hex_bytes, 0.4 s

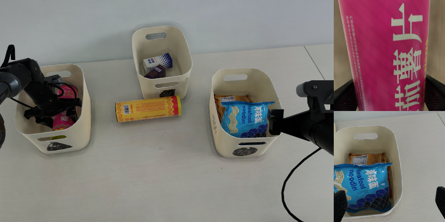R 290 480 325, 2 64 76, 100 -1 -1, 104. L -323 679 434, 15 99 -4, 97 -14 18, 66. Camera 728, 0 82 57, 100 0 0

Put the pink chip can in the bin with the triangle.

8008008008008008000138067FC811800800800C25
